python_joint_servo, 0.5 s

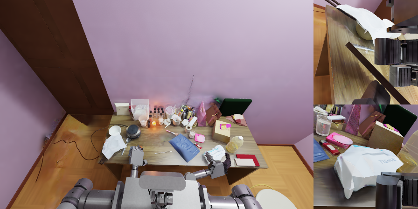R joints -112 105 -141 104 52 115 128, 360 -427 144, 92 1 -38, 11 95 29, 124, tips -60 -28 152, -102 -169 146, -78 -190 142, -6 -90 63. L joints -56 -95 -59 107 -39 33 -88, 361 209 123, 23 32 -92, 87 36 34, 0, tips -58 95 115, -55 109 109, -22 94 85, -11 105 32. Camera -74 9 1208, 68 3 -74, 5 -100 -1
right.servo_j([-1.956, 1.837, -2.466, 1.819, 0.916, 2.010, 2.240])
right.gripper.move(0.124)
right.move_thumb(-0.060, -0.028, 0.152)
right.move_index(-0.102, -0.169, 0.146)
right.move_middle(-0.078, -0.190, 0.142)
right.move_ring(-0.006, -0.090, 0.063)
left.servo_j([-0.972, -1.656, -1.023, 1.873, -0.673, 0.576, -1.530])
left.gripper.move(0.000)
left.move_thumb(-0.058, 0.095, 0.115)
left.move_index(-0.055, 0.109, 0.109)
left.move_middle(-0.022, 0.094, 0.085)
left.move_ring(-0.011, 0.105, 0.032)

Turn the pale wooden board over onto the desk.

right.move_thumb(-0.060, -0.029, 0.152)
right.move_index(-0.103, -0.170, 0.146)
right.move_middle(-0.079, -0.190, 0.142)
right.move_ring(-0.006, -0.090, 0.064)
left.servo_j([-0.881, -1.841, -1.089, 2.060, -0.793, 0.287, -1.317])
